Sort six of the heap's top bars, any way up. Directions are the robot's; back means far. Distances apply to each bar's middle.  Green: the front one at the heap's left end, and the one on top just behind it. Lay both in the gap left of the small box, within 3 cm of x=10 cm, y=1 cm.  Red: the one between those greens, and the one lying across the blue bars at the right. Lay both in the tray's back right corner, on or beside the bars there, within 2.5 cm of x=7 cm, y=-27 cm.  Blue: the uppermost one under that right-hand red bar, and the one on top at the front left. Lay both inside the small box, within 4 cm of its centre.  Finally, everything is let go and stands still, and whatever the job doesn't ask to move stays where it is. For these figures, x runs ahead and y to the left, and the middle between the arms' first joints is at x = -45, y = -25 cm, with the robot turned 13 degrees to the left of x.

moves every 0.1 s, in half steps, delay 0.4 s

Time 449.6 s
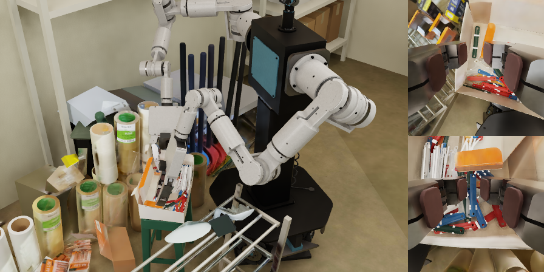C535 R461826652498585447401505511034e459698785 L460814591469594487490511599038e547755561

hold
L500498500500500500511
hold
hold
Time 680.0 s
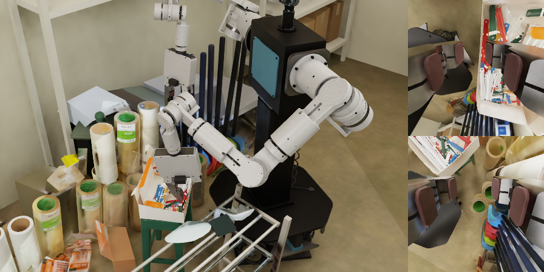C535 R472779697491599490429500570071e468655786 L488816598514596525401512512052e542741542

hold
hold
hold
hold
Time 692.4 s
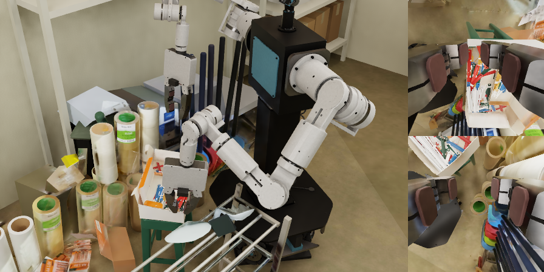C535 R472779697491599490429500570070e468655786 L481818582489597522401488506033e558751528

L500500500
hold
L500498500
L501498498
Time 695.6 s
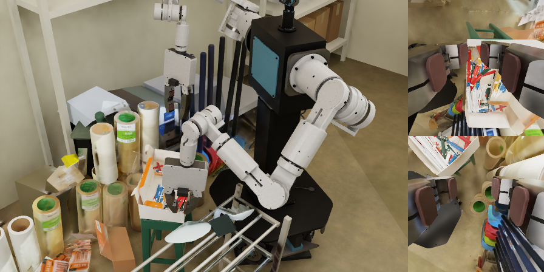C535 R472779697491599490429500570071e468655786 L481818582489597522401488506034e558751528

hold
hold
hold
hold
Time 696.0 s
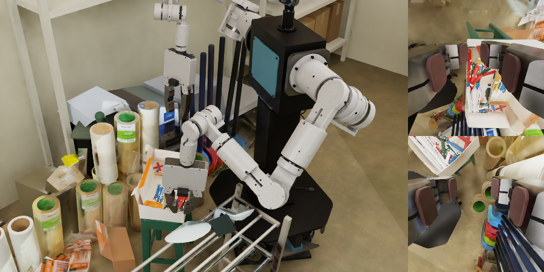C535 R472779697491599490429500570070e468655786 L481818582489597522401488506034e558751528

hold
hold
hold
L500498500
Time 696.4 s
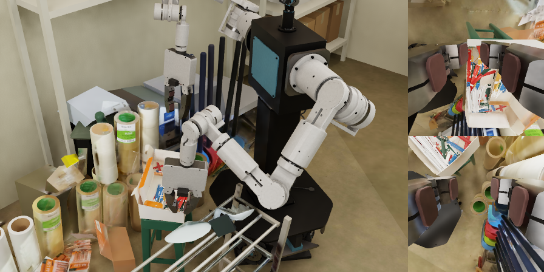C535 R472779697491599490429500570070e468655786 L481818582489597522401488506034e558751528

L503498497
L503498497
L503500497
hold
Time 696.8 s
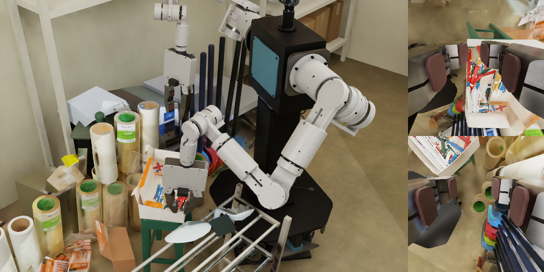C535 R472779697491599490429500570071e468655786 L481818582489597522401488506034e558751528

hold
hold
hold
hold
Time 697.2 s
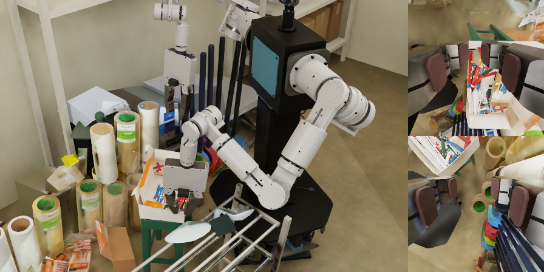C535 R472779697491599490429500570070e468655786 L482819582490597521401488506034e558751528

hold
L498502499
hold
hold
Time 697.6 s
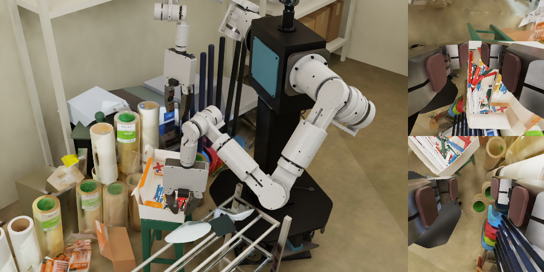C535 R472779697491599490429500570070e468655786 L482819581490597521401488506034e559751528

hold
hold
hold
hold
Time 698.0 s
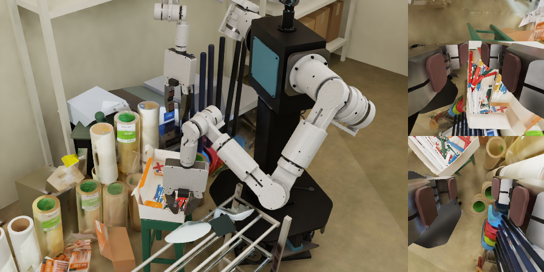C535 R472779697491599490429500570071e468655786 L482819581490597521401488506034e559751528

hold
hold
hold
L500500500500500500495
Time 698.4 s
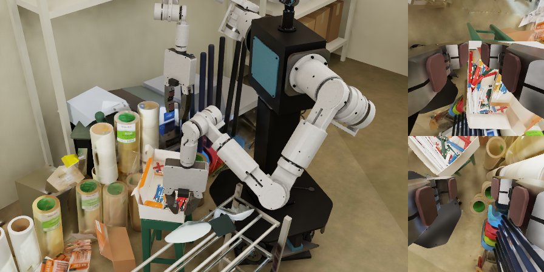C535 R472779697491599490429500570070e468655786 L482819581490597521401488506034e559751528

L500500500500500500495
L502502501500500500495
hold
hold
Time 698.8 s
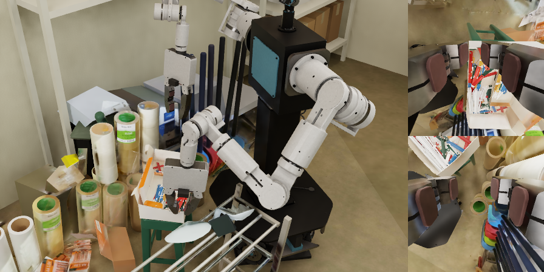C535 R472779697491599490429500570070e468655786 L482819581490597521401488506031e559751528

L501502498
hold
hold
hold
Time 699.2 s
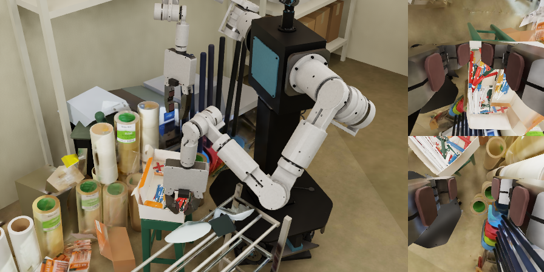C535 R472779697491599490429500570071e468655786 L482819582490597521401488506022e559751528

hold
hold
hold
hold
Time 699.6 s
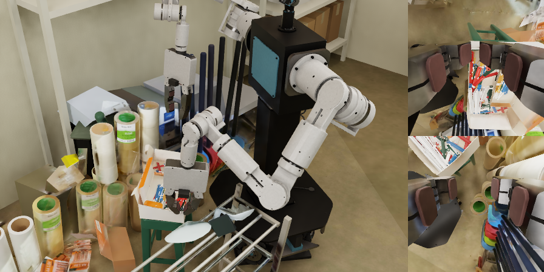C535 R472779697491599490429500570070e468655786 L483819581490597522401488506021e559751528

hold
hold
hold
hold
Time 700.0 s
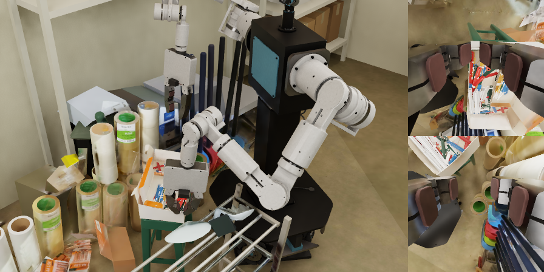C535 R472779697491599490429500570070e468655786 L483819581490597522401488506021e559751528

hold
hold
hold
hold
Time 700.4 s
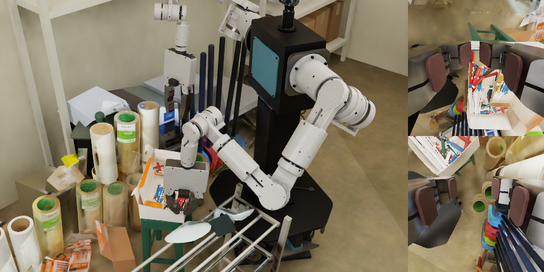C535 R472779697491599490429500570071e468655786 L483819581490597522401488506021e559751528

hold
hold
hold
hold
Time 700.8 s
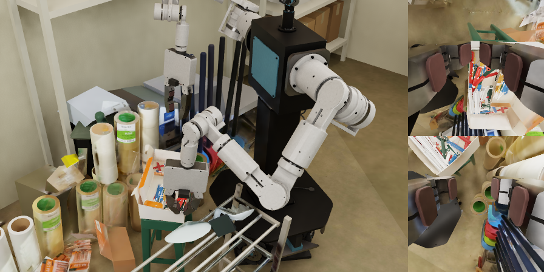C535 R472779697491599490429500570070e468655786 L483819581490597522401488506021e559751528

hold
hold
hold
hold
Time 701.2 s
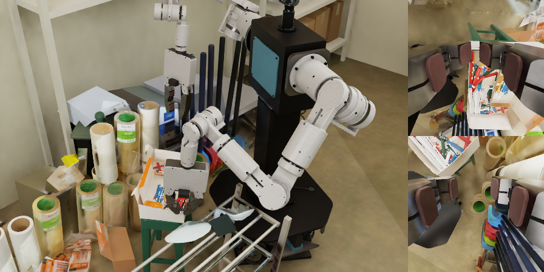C535 R472779697491599490429500570070e468655786 L483819581490597522401488506021e559751528

hold
hold
hold
hold
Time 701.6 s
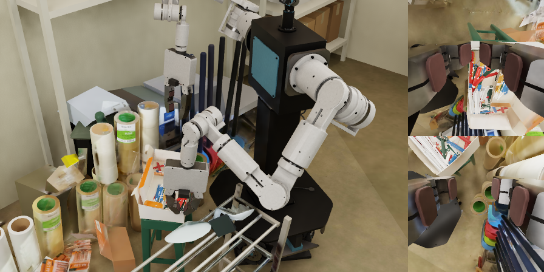C535 R472779697491599490429500570071e468655786 L483819581490597522401488506021e559751528

hold
hold
hold
hold
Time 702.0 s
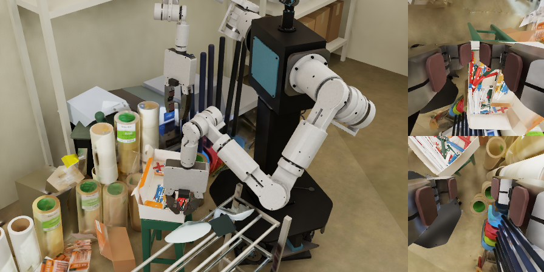C535 R472779697491599490429500570070e468655786 L483819581490597522401488506021e559751528

hold
hold
hold
hold
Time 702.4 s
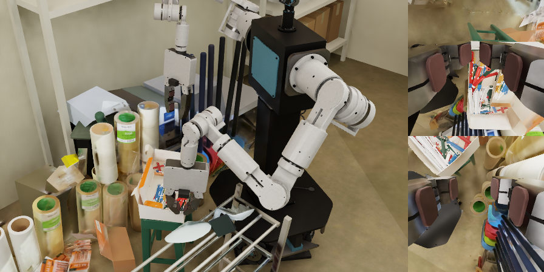C535 R472779697491599490429500570070e468655786 L483819581490597522401488506021e559751528

hold
hold
hold
hold
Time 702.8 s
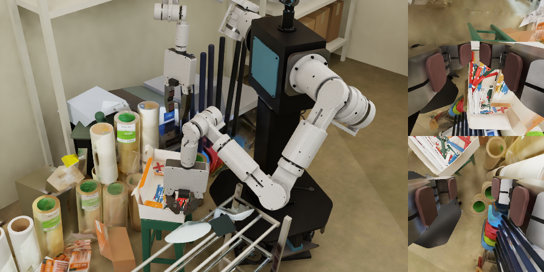C535 R472779697491599490429500570071e468655786 L483819581490597522401488506021e559751528

hold
hold
hold
hold
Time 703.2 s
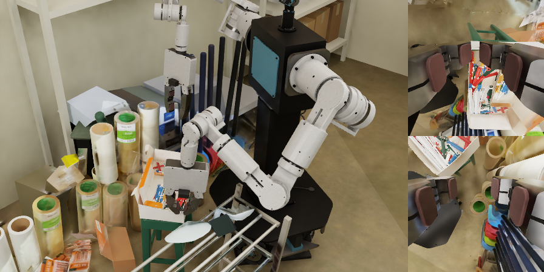C535 R472779697491599490429500570070e468655786 L483819581490597522401488506021e559751528

hold
hold
hold
hold
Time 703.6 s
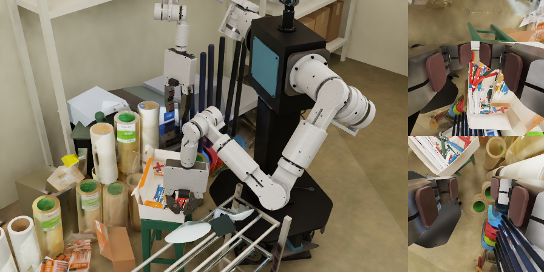C535 R472779697491599490429500570070e468655786 L483819581490597522401488506021e559751528

hold
hold
L499492502
L499484502
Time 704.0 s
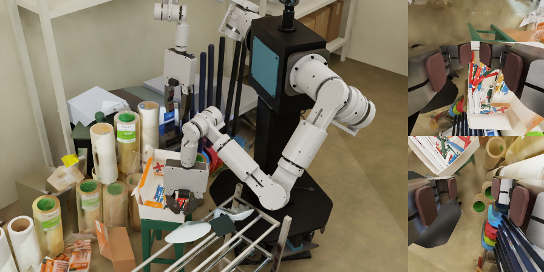C535 R472779697491599490429500570071e468655786 L483819581490597522401488506021e559751528

L496472505
L493464508
L490456509
L488452509
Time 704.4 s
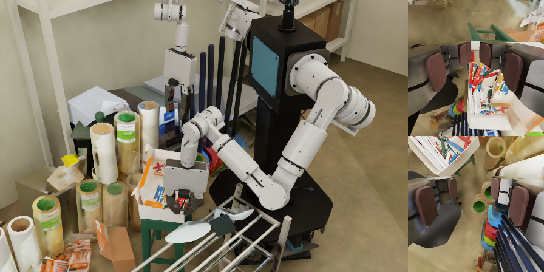C535 R472779697491599490429500570070e468655786 L483819581490597521401489506021e559751528

L492470505
L495492502
hold
hold
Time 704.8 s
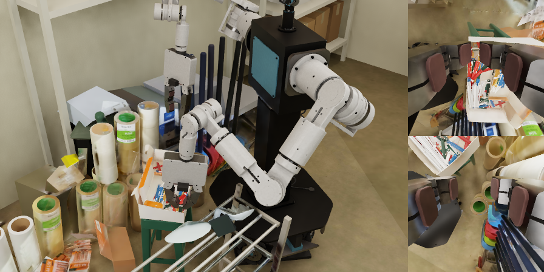C535 R472779697491599490429500570070e468655786 L482811583490597521401489506021e555748528

hold
hold
hold
hold
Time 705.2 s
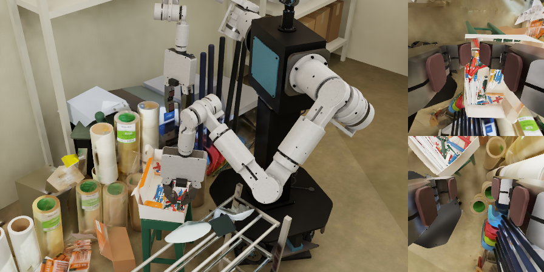C535 R472779697491599490429500570071e468655786 L480808583489597521401488506021e553746529

hold
hold
hold
hold
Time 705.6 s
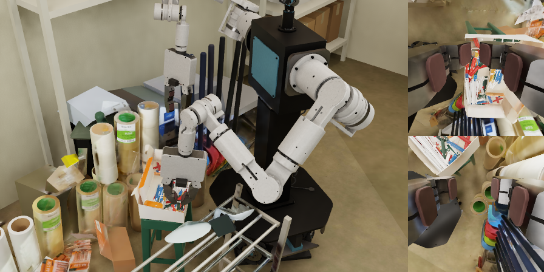C535 R472779697491599490429500570070e468655786 L480808583489597521401488506021e553746529

hold
hold
hold
hold
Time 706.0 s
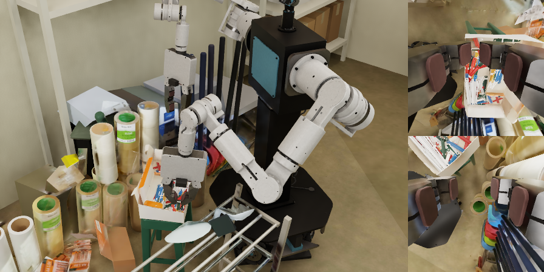C535 R472779697491599490429500570070e468655786 L480808583489597521401488506021e553746529

hold
hold
hold
hold
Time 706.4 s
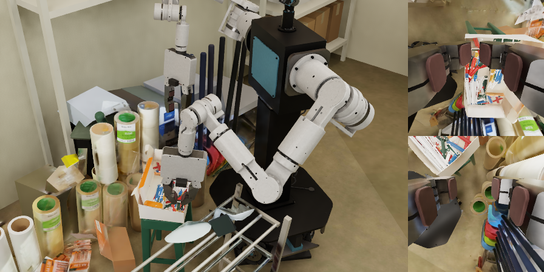C535 R472779697491599490429500570071e468655786 L480808583489597521401488506021e553746529

hold
hold
hold
hold
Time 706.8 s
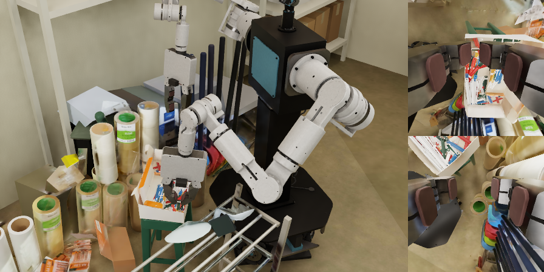C535 R472779697491599490429500570070e468655786 L480808583489597521401488506021e553746529

hold
hold
hold
hold
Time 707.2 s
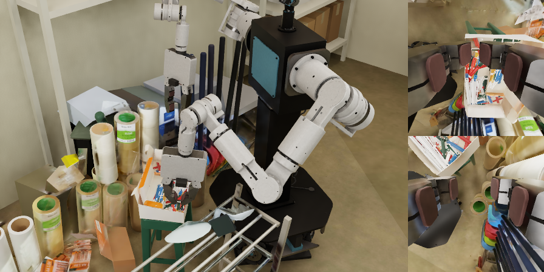C535 R472779697491599490429500570070e468655786 L480808583489597521401488506021e553746529

hold
hold
hold
hold
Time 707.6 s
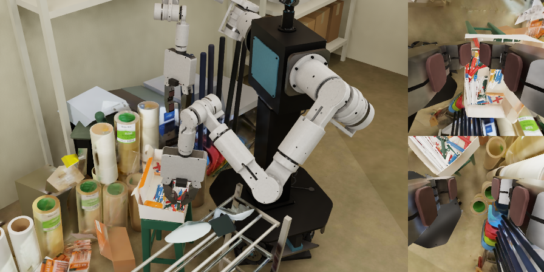C535 R472779697491599490429500570071e468655786 L480808583489597521401488506021e553746529

hold
hold
hold
hold
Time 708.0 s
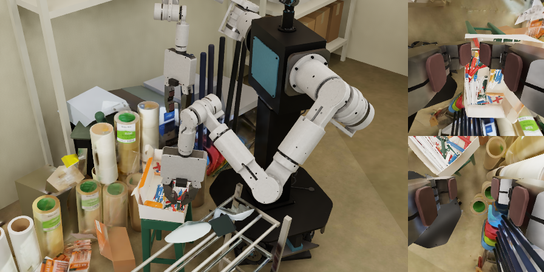C535 R472779697491599490429500570070e468655786 L480808583489597521401488506021e553746529

hold
hold
hold
hold
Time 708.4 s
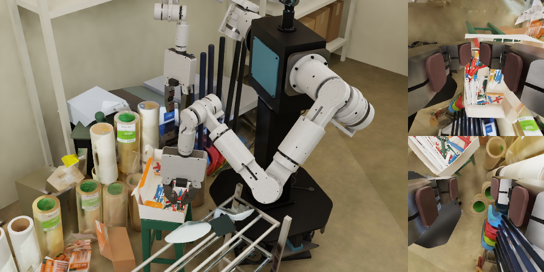C535 R472779697491599490429500570070e468655786 L480808583489597521401488506021e553746529

L489498502493516502500
L476496506488530504500
L465492508482540508500
L461492509479548510500
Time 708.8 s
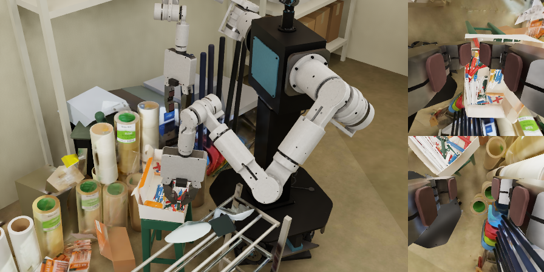C535 R472779697491599490429500570071e468655786 L480808583489597521401488506021e553745529

L458492510478552509500
L458492510478552509500
L457494512478552509500e466480545
L457496512478550509500e473492550
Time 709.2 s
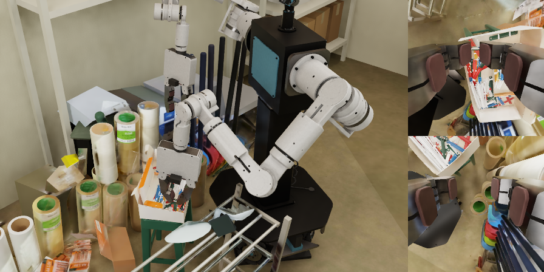C535 R472779697491599490429500570070e468655786 L476808584490599514406486532021e547740532

L458502516480550508500
L459510513478552507500
L458510510478552509500e491512541
L457510512478552509500e497526544
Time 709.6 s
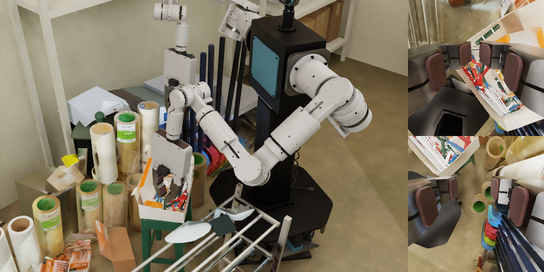C535 R472779697491599490429500570070e468655786 L466807587486599502427489568021e539733539

L466514517480546508500
L467512514482542508500
L476508508487532506500e505524521
L482506502490522503500e509534529
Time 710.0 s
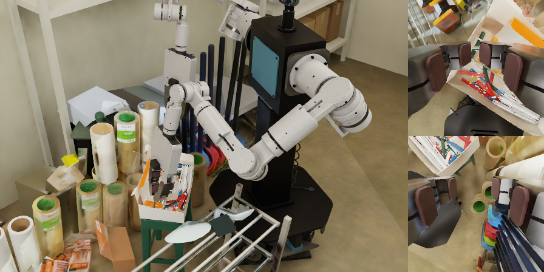C535 R472779697491599490429500570071e468655786 L457808589478597491460499592021e536733546

L495506509497510501500
L499502504
hold
hold
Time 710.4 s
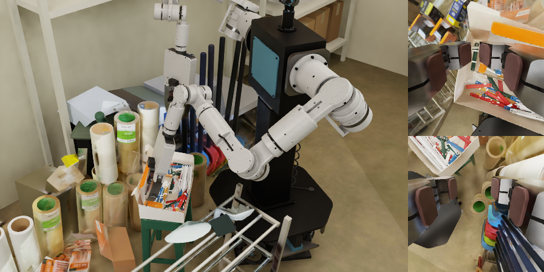C535 R472779697491599490429500570070e468655786 L450810591470594487487510599021e536736550

hold
hold
hold
hold
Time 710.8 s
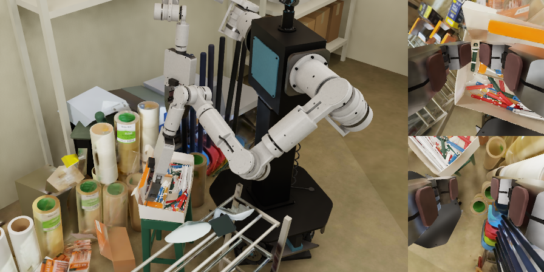C535 R472779697491599490429500570070e468655786 L450811591470594487490511599021e537738552

hold
hold
hold
hold
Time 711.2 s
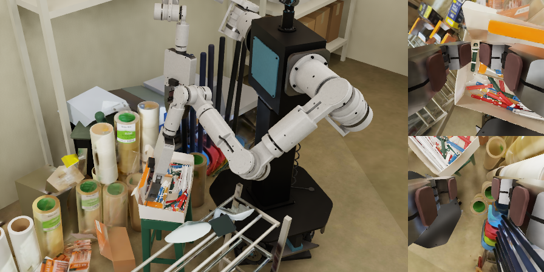C535 R472779697491599490429500570071e468655786 L450811591470594487490511599021e537738552

hold
hold
hold
hold
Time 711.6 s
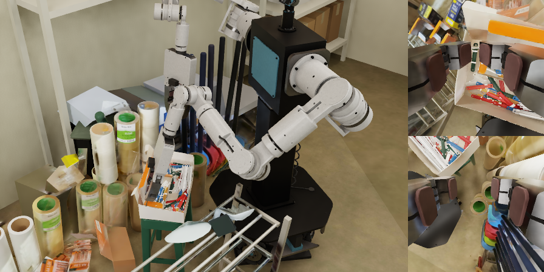C535 R472779697491599490429500570070e468655786 L450811591470594487490511599021e537738552

hold
hold
hold
hold
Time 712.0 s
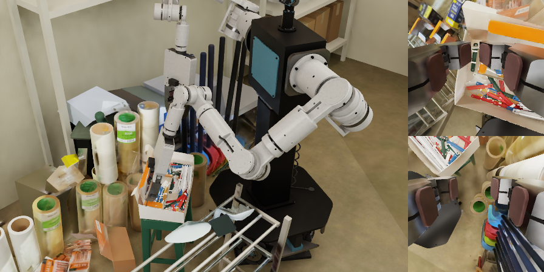C535 R472779697491599490429500570070e468655786 L450811591470594487490511599021e537738552

hold
hold
hold
hold
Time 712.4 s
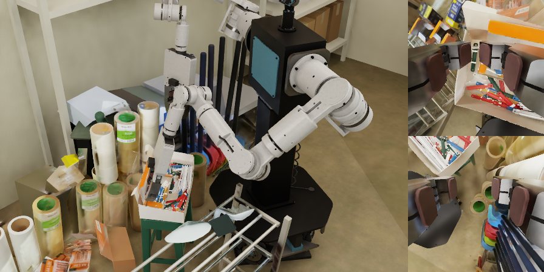C535 R472779697491599490429500570071e468655786 L450811591470594487490511599021e537738552

hold
hold
hold
hold
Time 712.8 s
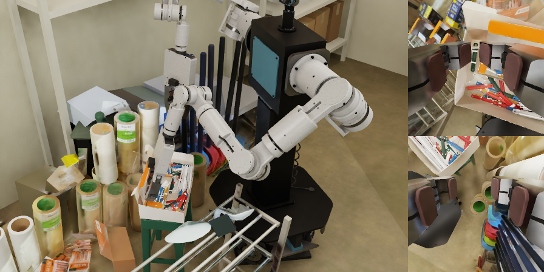C535 R472779697491599490429500570070e468655786 L450811591470594487490511599021e537738552

hold
hold
hold
hold
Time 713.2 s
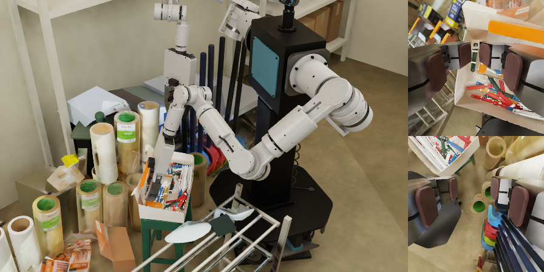C535 R472779697491599490429500570070e468655786 L450811591470594487490511599021e537738552

hold
hold
hold
hold
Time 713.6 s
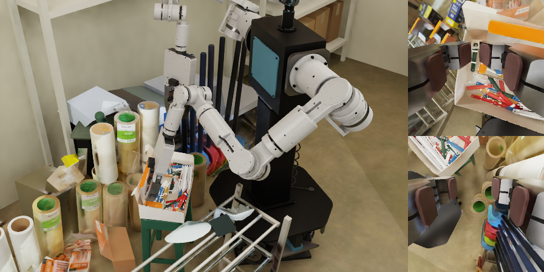C535 R472779697491599490429500570071e468655786 L450811591470594487490511599021e537738552

hold
hold
hold
hold
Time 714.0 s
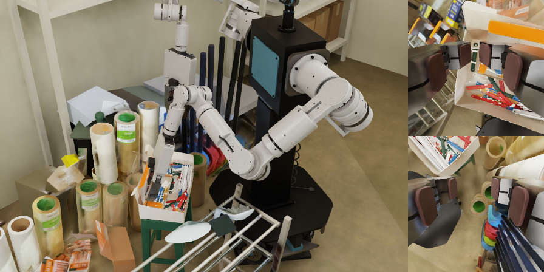C535 R472779697491599490429500570070e468655786 L450811591470594487490511599021e537738552

hold
hold
hold
hold
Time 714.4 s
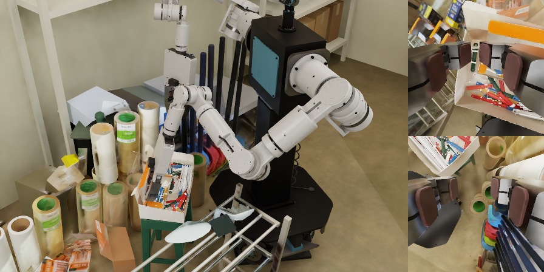C535 R472779697491599490429500570070e468655786 L450811591470594487490511599021e537738552

L496510499
L495520496498500499500
L497520497e511530529
L500518500e515538533
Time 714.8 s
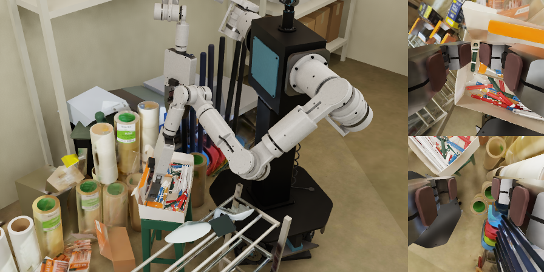C535 R472779697491599490429500570071e468655786 L450811591470594487490511599021e537738552

L523520506
L539518504
L538518501e528544510
L534522500e532548518
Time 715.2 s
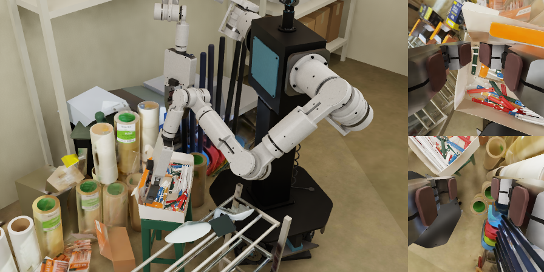C535 R472779697491599490429500570070e468655786 L449813591469594486490511599021e539742554

L530522505
L525520501
L513512498
L504506499e509512512
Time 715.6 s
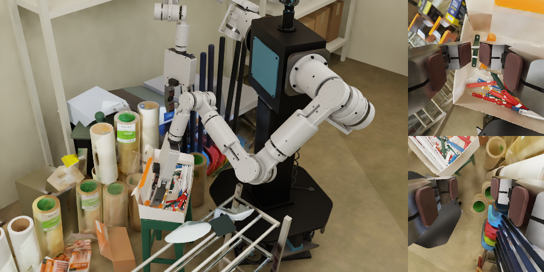C535 R472779697491599490429500570070e468655786 L455817590469594486489512599021e543749556

Le503508514
hold
hold
hold
